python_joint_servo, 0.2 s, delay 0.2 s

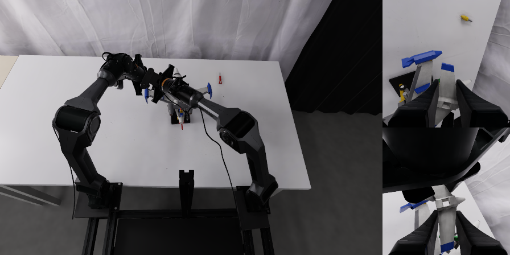R joints 39 120 -99 -23 22 -10, 434 113 206, 66 47 -58, 75 -43 50, 26. L joints -16 104 -87 -8 48 -101, 449 163 200, 46 -20 -86, 89 5 46, 25. Camera -191 -29 918, 49 -1 -87, 2 -100 2
right.servo_j([0.680, 2.092, -1.729, -0.395, 0.388, -0.171])
right.gripper.move(0.026)
left.servo_j([-0.280, 1.810, -1.527, -0.146, 0.845, -1.755])
left.gripper.move(0.025)

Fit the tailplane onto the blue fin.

right.servo_j([0.683, 2.093, -1.731, -0.400, 0.390, -0.164])
right.gripper.move(0.000)
left.servo_j([-0.280, 1.810, -1.528, -0.146, 0.844, -1.756])
left.gripper.move(0.040)
